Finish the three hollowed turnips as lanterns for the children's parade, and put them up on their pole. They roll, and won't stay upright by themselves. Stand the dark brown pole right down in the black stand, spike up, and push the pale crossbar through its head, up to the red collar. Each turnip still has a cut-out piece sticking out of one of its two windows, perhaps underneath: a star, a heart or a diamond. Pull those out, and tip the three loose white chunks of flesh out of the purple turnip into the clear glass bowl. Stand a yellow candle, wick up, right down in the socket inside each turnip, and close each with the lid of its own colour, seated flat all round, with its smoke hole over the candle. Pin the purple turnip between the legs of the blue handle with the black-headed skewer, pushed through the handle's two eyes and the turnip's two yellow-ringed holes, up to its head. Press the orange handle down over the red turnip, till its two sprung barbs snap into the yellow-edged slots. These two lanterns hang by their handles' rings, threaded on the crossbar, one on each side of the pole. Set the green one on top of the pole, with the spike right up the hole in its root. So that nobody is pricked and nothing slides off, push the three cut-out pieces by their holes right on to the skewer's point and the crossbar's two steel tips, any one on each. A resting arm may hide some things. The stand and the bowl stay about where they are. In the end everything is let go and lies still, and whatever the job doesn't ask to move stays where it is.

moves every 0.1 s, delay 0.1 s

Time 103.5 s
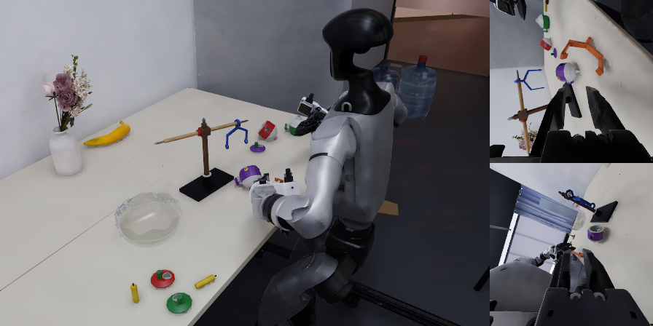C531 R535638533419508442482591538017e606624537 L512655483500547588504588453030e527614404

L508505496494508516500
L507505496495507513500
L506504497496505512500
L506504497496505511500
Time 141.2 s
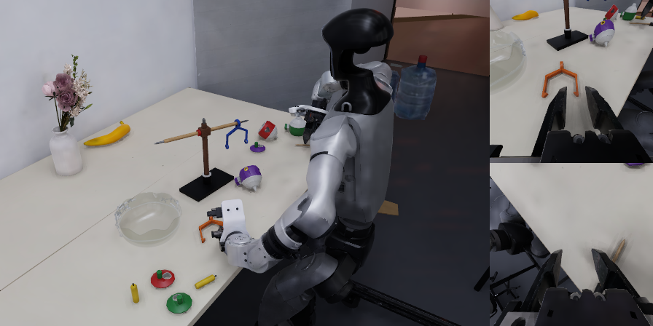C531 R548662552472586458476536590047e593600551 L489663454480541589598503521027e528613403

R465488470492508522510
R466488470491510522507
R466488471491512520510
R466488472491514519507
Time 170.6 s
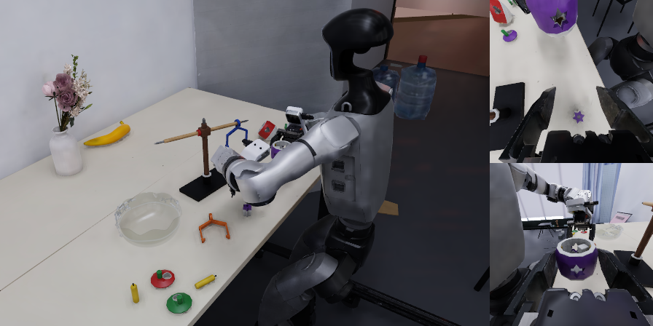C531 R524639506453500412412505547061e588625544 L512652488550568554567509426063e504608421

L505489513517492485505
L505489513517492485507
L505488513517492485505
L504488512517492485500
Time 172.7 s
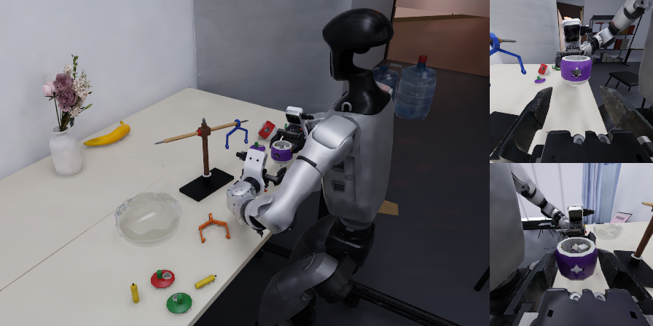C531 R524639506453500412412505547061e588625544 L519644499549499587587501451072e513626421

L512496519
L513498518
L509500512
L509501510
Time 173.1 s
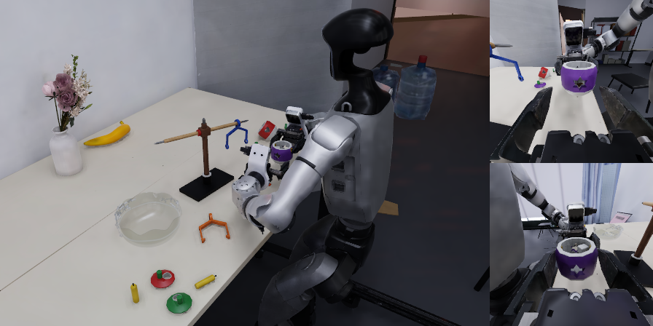C531 R524639506453500412412505547061e588625544 L521642504548497588588502452072e513628424

L508501510
L509500510
L506500506
L506500505
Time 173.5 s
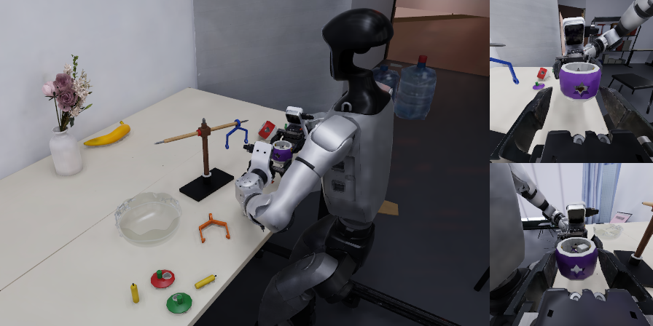C531 R524639506453500412412505547061e588625544 L523643507548497588588501452072e513629426

L506499507
L508499508
L508499508
L507500506
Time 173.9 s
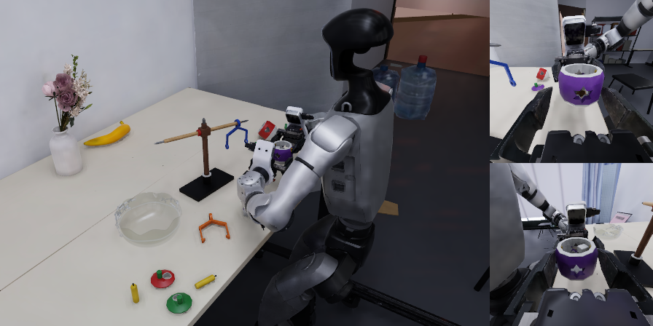C531 R524639506453500412412505547061e588625544 L524643510548497588588501452072e513630427

L505499503
L503499501
L503499501
L503500501
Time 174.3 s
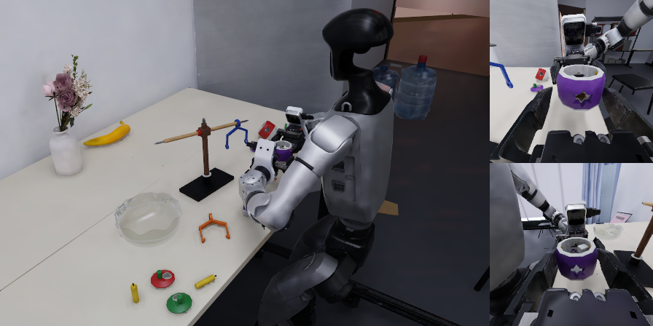C531 R524639506453500412412505547061e588625544 L525643511548497588588501452072e513630428

L503500501
L503499501
L502499501
L503499501
L503500500
L503500500
L503500500
L503500500
L503499500
L502499501
L502499501
hold
L501499500500501500473
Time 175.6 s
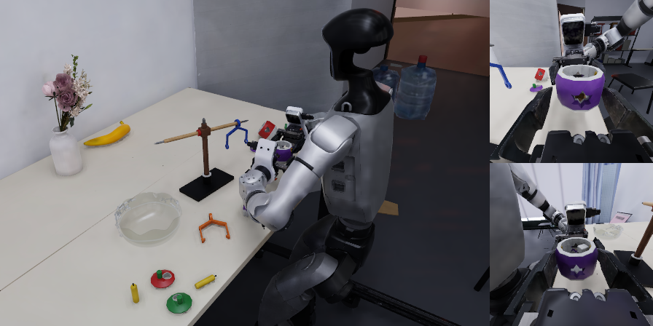C531 R524639506453500412412505547061e588625544 L526643511549498587587502451072e513630428

L501499500500501500473
L500499501500500500484
L500499501500500500486
L500499501500500500486
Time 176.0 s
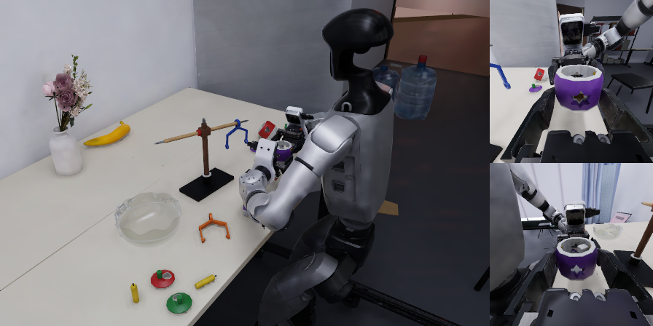C531 R524639506452500412412505547061e588625544 L526643511549498587587502451060e513630428

L500499501500500500486
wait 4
R501500499500500500514
R501500499500500500510
R500500499500500500507
L500498500
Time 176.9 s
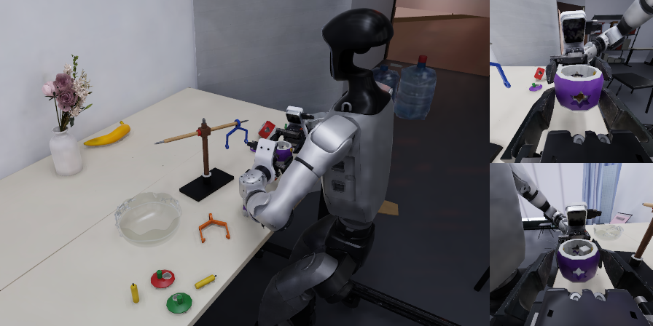C531 R524639506453500412412505547070e589624544 L526643511549499587587501451060e512630428

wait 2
R506501513
R513501526
R517501536500503499500
R517501538501505499500
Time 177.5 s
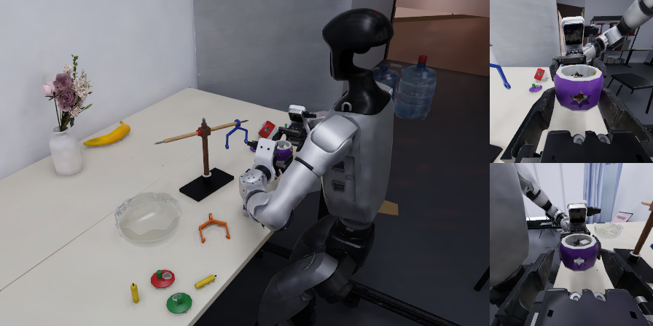C531 R527639510454500411412505546070e590623545 L526643511549498587587501451060e512630428

R516503536502509496495 L487494494496498504490
R515505535503514494495 L475489488491496507490
R511505526502512494500 L477487488491496507490
R510505527503514494495 L476488489491495506490
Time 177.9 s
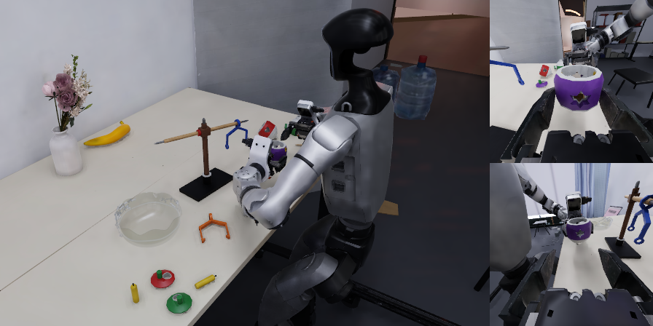C531 R533641522445506416417510555066e596619545 L520641508547507588588504453060e510625425

R511506530504515493495 L470490487490494507490
R510506527503513494500 L473493489491495506490
R509505527503514495495 L472494489491495505490
R511507531504516493495 L468495487489494506490
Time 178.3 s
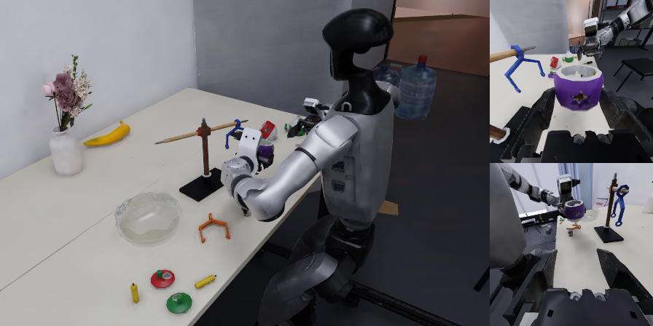C531 R537644530434513426427514567060e601615545 L511638504540520589590506458060e507616420

R511506527504513493500 L470497488490494506490
R510505528504513494495 L469498488490493506490
R513507531504515493500 L464500486489492507490
R512507528503514493500 L466499487490493507490
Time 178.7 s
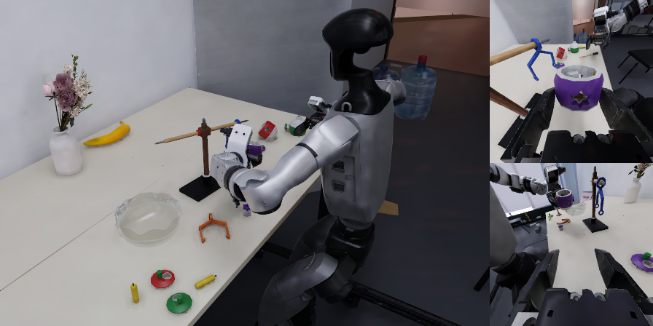C531 R541646538425521437440517578054e604611544 L502637500534533588592507462060e506610419

R512506529504514493495 L466500486490492507490
R513507532504516492500 L463500483489491507490
R513507528504514493500 L466500484490492507490
R513507530504514493500 L465500483490492507490
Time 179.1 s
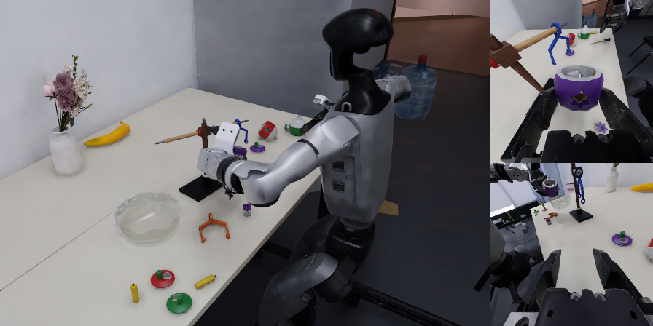C531 R545649547418530451455519587048e606608544 L491637495524546586594510468060e506605418

R515508533505515492500 L461501481488490508490
R513507529504513493500 L465501483490491508490
R515507530504514492492 L465502481490490508490
R517509534504516491492 L462502477489489508490
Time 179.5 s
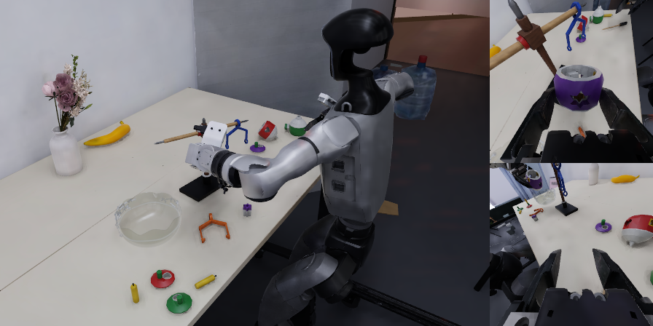C531 R549651556415538464469518593046e607606544 L482638490514557581595514474060e505602418

R516508529504514492495 L466501480490490507490
R516507531504515492495 L466502478490490507490
R519508534505516490495 L463502475489488509490
R516507529504514491500 L469501479491490508490
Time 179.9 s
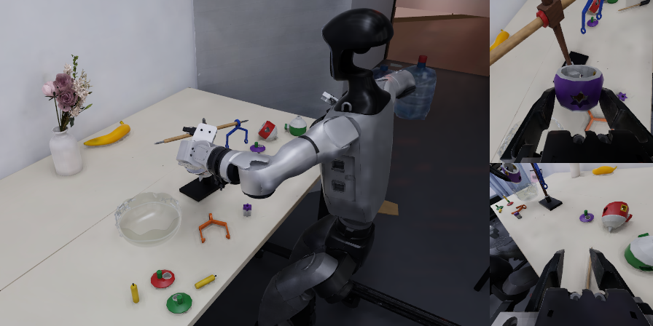C531 R553654565414546479485517597037e608604543 L472639485503566575596518480060e505601419

R517508530504515491495 L468501477490489508490
R520509535504517490495 L464501474489487509490
R517507529504513492500 L470500478491489507490
R519508530504514491500 L470502475491488508490
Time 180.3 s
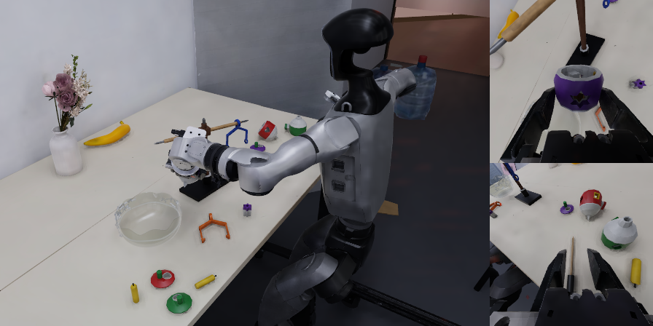C531 R557657574416554495503514599031e608603543 L463640478490573567596524488060e504599419

R522509534504517489500 L467502471490486510490
R527512541505520487500 L462502466489484512490
R528511542505521487500 L462502464489483512490
R529511543505521487500 L464502464490482513490
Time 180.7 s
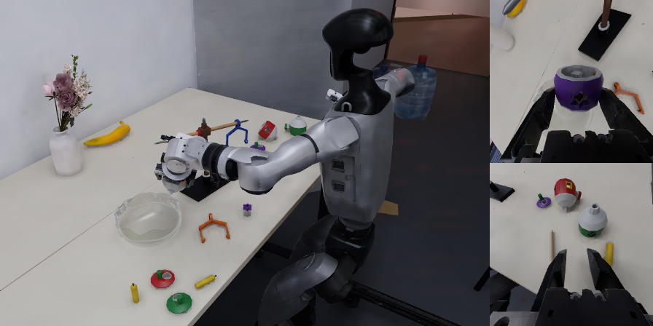C531 R562660585422562512522509597031e607604544 L454642471476578557595532497060e504599419

R531514540504521486500 L466502463490482513490
R525510528503514489500 L469503462490482513490
R520507514502508492500 L471505461491482513490e503506496
R514504506501503494500 L474504463492483513490e504506495
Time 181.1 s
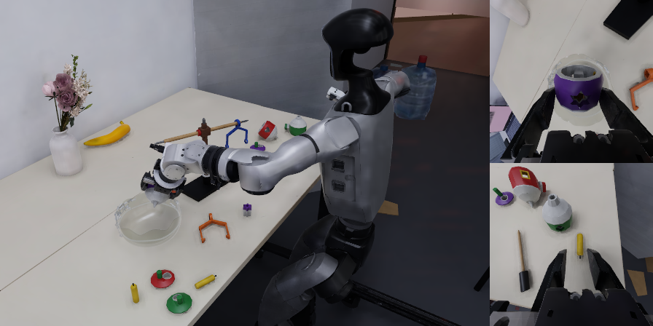C531 R567663596432568528540502591031e605605545 L445645461457580543590544509060e505599419

R510502504501502496500 L477500469493485513490
R509501503501501497500 L481493479492492511490
R509501504501502497500 L486495483490497507490
R509500504501502497500 L488496486485503504490
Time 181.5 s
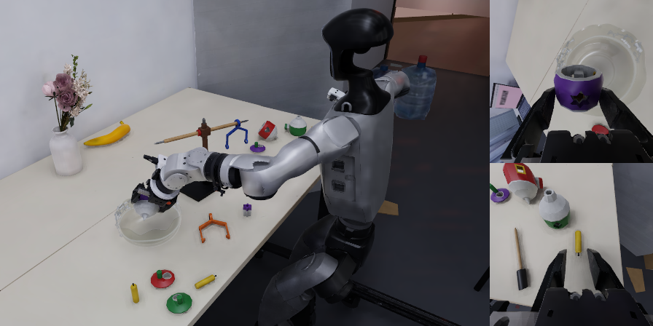C531 R568664596434569529541502591031e605605545 L440648454445577531583553515060e505601418

R509500504501502497500 L488496486481506503490
R508500504501501497500 L488495485478508502490
R508499504501501497500 L489496485476509502490
R508500504501501497500 L490497485477508502490
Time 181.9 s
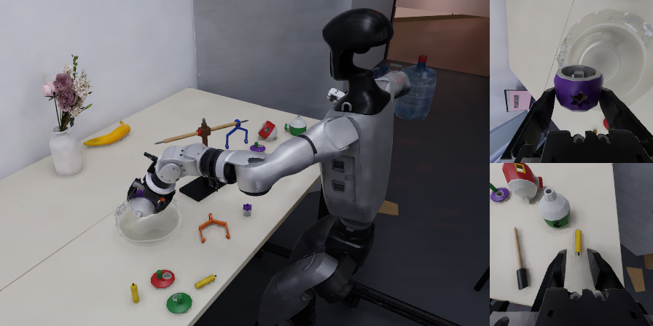C531 R568664596434569529541502591031e605605545 L438647453447582522583555495060e503601422

R509501504501502497500 L490497485479507502490
R509500504501502497500 L490496486480507502490
R509500504501502497500 L490495488481507503490
R509500503501501497500 L491496489481507504490
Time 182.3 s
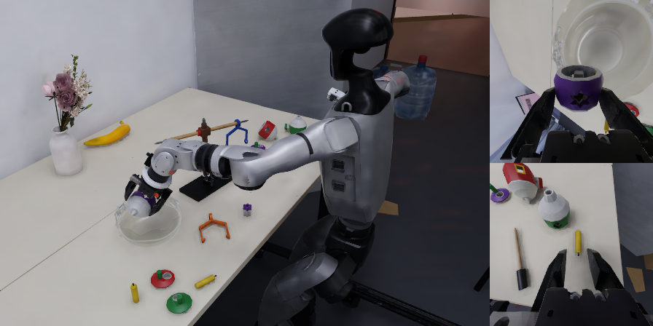C531 R568664596434569529541502591031e605605545 L437648452449586509581551472060e500601426

R508499504502501497500 L491496489481507504490
R508500504502501497500 L490496491481507505490
R508499505502501497500 L490495491482507506490
R508499505502501497500 L491495492482507506490
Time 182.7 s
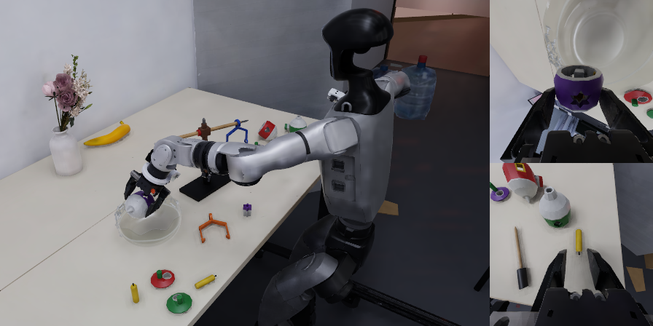C531 R568664595434570528541502591031e605605545 L436649452448585498575545451060e499601429

R508499505501502497500 L491495493482507507490
R508499505501502497500 L490495495482507508490
R508499505501501497500 L490494495482507509490
R507499505502501498500 L491492497483507509490
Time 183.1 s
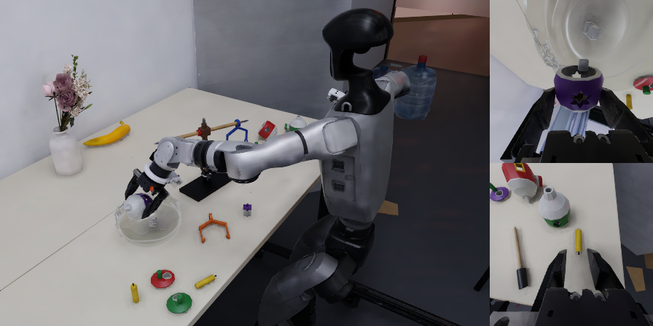C531 R568664595434570528541502591031e605605545 L435650453444582488566536435060e498601432

R509499505502501497500 L491491497483507510490
R509500504501501497500 L491488497483507511490
R509500504501501497500 L492486498484507512490
R509500504501502497500 L492483499485507514490
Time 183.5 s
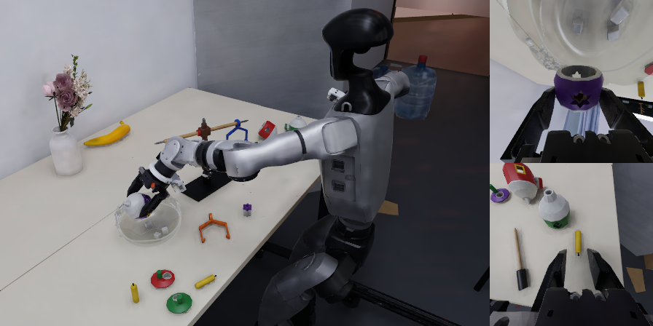C531 R568664596434569529541502591031e605606545 L434650454436574480556526421060e497601434

R509501503501502497500 L493482500486507515490
R508501503501501497500 L493479501486507516490
R508499505502501497500 L494477501487507516490
R508499505502502497500 L494474500487506517490
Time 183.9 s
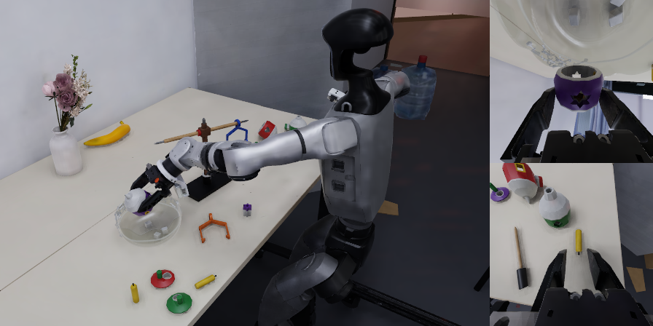C531 R568664596434569528541502591031e605606545 L434647455425562476543518412060e497601434

R509500504501502497500 L495473501488506518490
R508499504501501497500 L494478499492504514490
R507498505502501497500 L494479499493504513490
R508498505502501497500 L494479499493503513490
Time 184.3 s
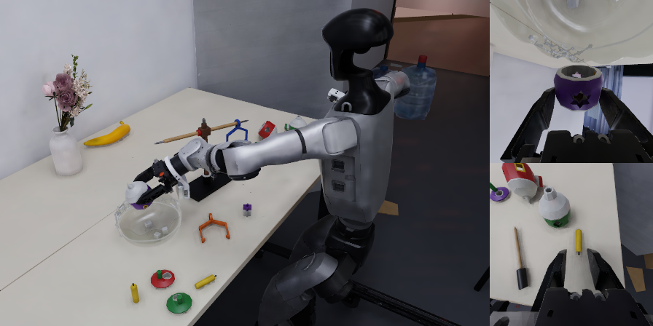C531 R568664595434570528541502591031e605606545 L434643456416549475534511406060e497601433

R508499505502501497500 L495478500493504513490
R508499505502501497500 L495482499496502510490
R509499505502502497500 L495483500497502510490
R509499505502502497500 L495481500496502511490
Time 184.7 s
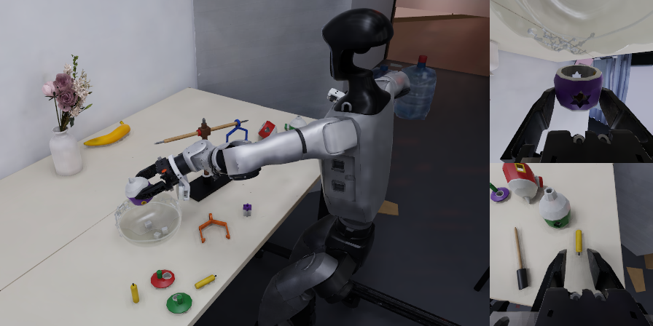C531 R568664595434569528541502591031e605606545 L434640457411540477528506404060e497601433

R508499505501501497500 L496480501495503512490
R507497506 L496481501495504511490
R508498506502501497500 L495484499497502509490
R510501503501502497500 L495486498499500507490
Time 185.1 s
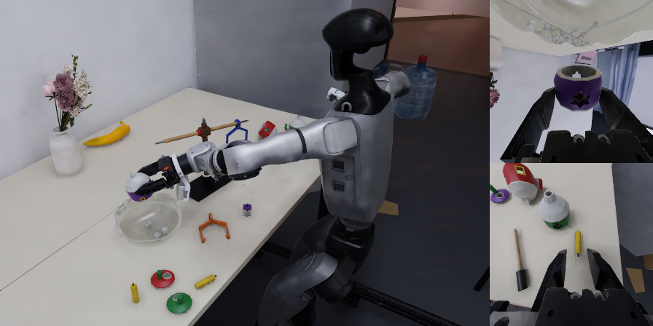C531 R568663596434569529541502591031e605606545 L435637458408532479523502403060e497601433

R509500504501502497500 L495488498500499505490
R508500504501501497500 L495489499501499505490
R507499505502501497500 L495489499501500505490e501502497
R508499505502501497500 L495490498501499505490
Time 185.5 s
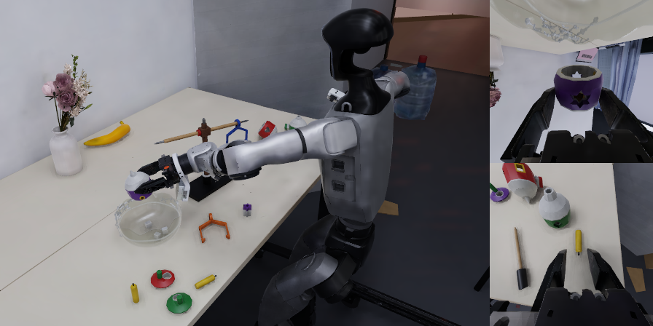C531 R568664596434569529541502591031e605606545 L435637458407531479523501403060e497601433

R509500504501502497500 L495489497501499504490
R509500503501501497500 L494488497501499505490
R509500503501501497500 L495489497501499504490
R508499504501501497500 L495489497501499504490
